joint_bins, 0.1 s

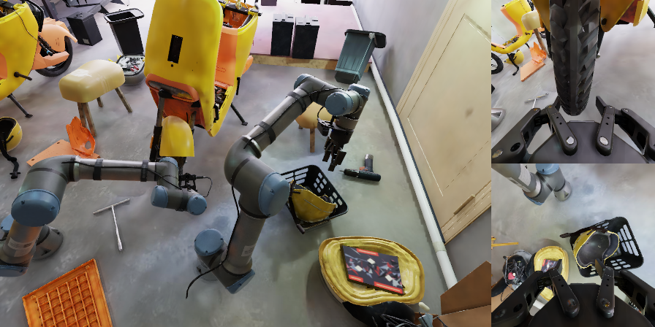R joints -130 -109 -55 -128 86 -137, 297 -844 388, -33 18 -93, 94 16 -30, 70. L joints -162 -129 -67 -105 140 -105, 259 -190 184, 63 55 -56, 42 -84 -35, 74. Camera -477 -601 1210, 67 8 -74, 12 -99 0

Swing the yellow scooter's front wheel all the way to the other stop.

128 128 128 128 128 128 204 128 126 131 125 128 126 215
